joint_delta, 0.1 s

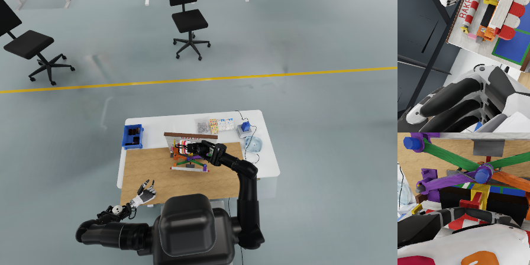R joints 98 -9 -1 64 -123 30 27, 452 16 271, 19 -34 -92, 11 94 -33, 0, tips -23 132 185, -25 158 191, -32 130 140, -50 131 137, -69 135 136. L joints -11 51 -14 -75 -68 -34 30, 306 278 145, 87 -34 35, 20 -40 -89, 43, tips 25 116 191, 27 177 196, 33 132 138, 50 134 137, 68 137 134. Camera 8 -25 1314, 49 -1 -87, -2 -100 0

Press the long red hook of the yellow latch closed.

R502502486499508492493500t500500500i500500500 L500500500500500500500506t500500500i500500500
